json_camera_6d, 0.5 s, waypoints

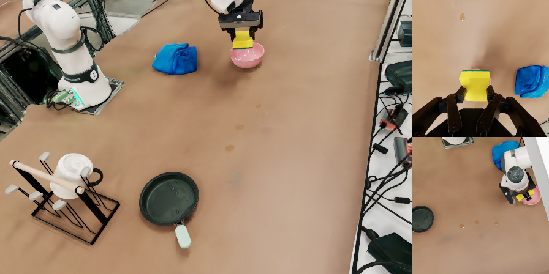R 133 -358 1064, 17 38 91, -98 1 18, 48. Camera 730, -13 -65 -75
{"arm": {"position": [0.133, -0.358, 1.064], "rotation": [-0.059, 0.925, -0.375, -0.984, 0.009, 0.178], "gripper": 0.048}}

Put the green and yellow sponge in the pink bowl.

{"arm": {"position": [0.148, -0.378, 1.122], "rotation": [-0.031, 0.962, -0.270, -0.990, 0.007, 0.138], "gripper": 0.008}}
